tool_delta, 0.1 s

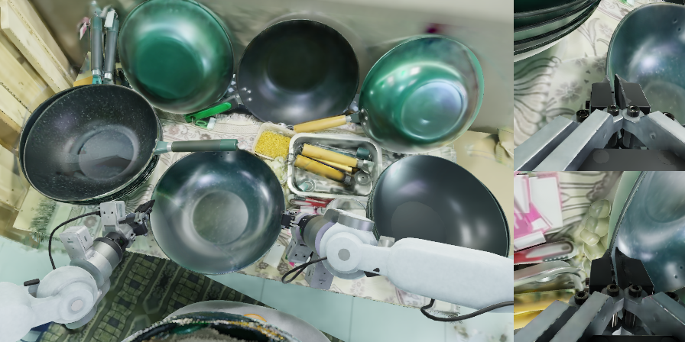R 65 847 250, -30 83 46, -92 -38 7, 4. L -259 844 279, 27 58 77, 94 -33 -8, 4. Camera 939, 0 92 39, 100 0 0

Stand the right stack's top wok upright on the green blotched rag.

R501505510500501499496 L495491502501501499496
